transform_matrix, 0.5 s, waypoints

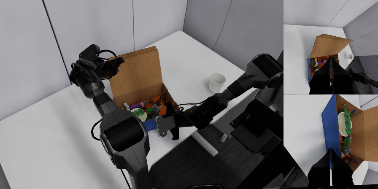R 231 39 78, 61 15 -78, 77 -34 54, 0. L 434 111 272, 35 -69 -63, -37 -72 58, 0. Camera -128 424 879, 51 -40 -76, -62 -79 0
right matrix: 0.188 0.773 0.606 0.231 0.929 -0.341 0.146 0.039 0.320 0.535 -0.782 0.078; gripper: 0.000
left matrix: 0.861 -0.373 0.347 0.434 -0.034 -0.722 -0.691 0.111 0.508 0.583 -0.634 0.272; gripper: 0.000

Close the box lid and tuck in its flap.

right matrix: 0.173 0.762 0.624 0.234 0.929 -0.336 0.153 0.042 0.326 0.554 -0.766 0.078
left matrix: 0.580 -0.693 0.429 0.522 -0.276 -0.662 -0.697 0.046 0.766 0.286 -0.575 0.289
